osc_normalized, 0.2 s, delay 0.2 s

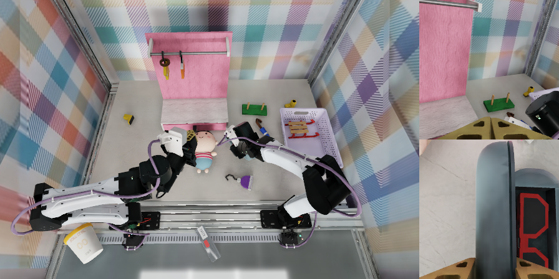R 300 -124 83, 49 19 -85, 64 -74 21, 20. L 192 54 373, 90 -44 -3, -43 -89 16, 0. Camera -161 1 954, 50 0 -87, -1 -100 -1

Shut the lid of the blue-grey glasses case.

[0.021, -0.025, 0.019, 0.083, 0.076, -0.004, 0.65, 0.000, 0.000, 0.000, 0.000, 0.000, 0.000, 1.00]
